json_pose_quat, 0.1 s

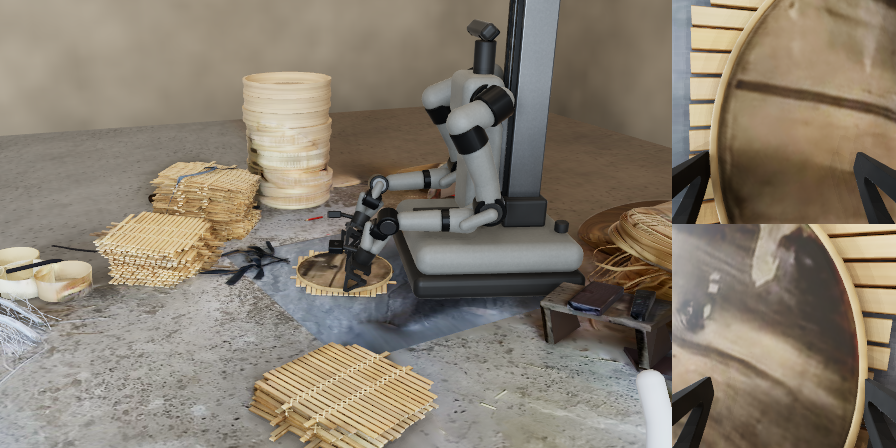R 408 -164 35, 46 35 -82, 9 -93 -34, 90. L 418 62 34, 45 -28 -85, -12 -96 26, 90. Base. Camera 556 1965 908, -5 -94 -34, -100 5 0
{"right": {"position": [0.408, -0.164, 0.035], "rotation": [0.181, -0.954, -0.001, -0.239], "gripper": 0.090}, "left": {"position": [0.418, 0.062, 0.034], "rotation": [0.142, 0.960, -0.025, 0.239], "gripper": 0.090}, "base": [0.000, 0.000, 0.000]}

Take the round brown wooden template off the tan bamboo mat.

{"right": {"position": [0.405, -0.137, 0.038], "rotation": [0.208, -0.949, -0.003, -0.236], "gripper": 0.089}, "left": {"position": [0.415, 0.035, 0.035], "rotation": [0.166, 0.957, -0.032, 0.238], "gripper": 0.089}}
